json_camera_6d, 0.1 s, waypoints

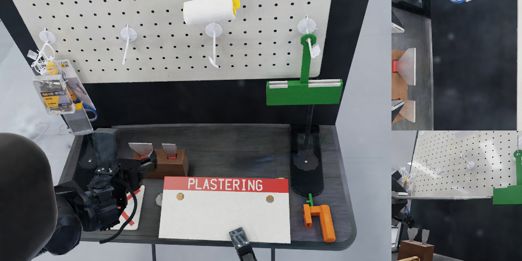R 79 199 744, -36 -83 43, 11 43 90, 3. L -144 56 953, 16 -41 90, 99 1 -17, 83. Camera 883, -12 -63 -76
{"right": {"position": [0.079, 0.199, 0.744], "rotation": [0.927, -0.370, 0.063, 0.109, 0.425, 0.899], "gripper": 0.003}, "left": {"position": [-0.144, 0.056, 0.953], "rotation": [-0.056, -0.914, -0.402, 0.985, 0.014, -0.169], "gripper": 0.083}}

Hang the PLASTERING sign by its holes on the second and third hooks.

{"right": {"position": [0.071, 0.147, 0.730], "rotation": [0.928, -0.370, 0.044, 0.105, 0.372, 0.922], "gripper": 0.000}, "left": {"position": [-0.144, 0.055, 0.953], "rotation": [-0.056, -0.916, -0.397, 0.985, 0.015, -0.174], "gripper": 0.083}}
